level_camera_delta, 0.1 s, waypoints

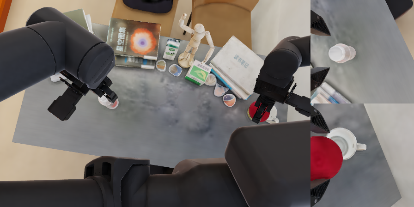R 471 758 59, 37 89 -26, -57 0 -82, 87. L -143 643 116, -4 100 -5, -81 0 58, 65. Camera 883, 5 99 12, 100 -5 0

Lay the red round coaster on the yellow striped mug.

R504498508500499500490 L500500500500500500502
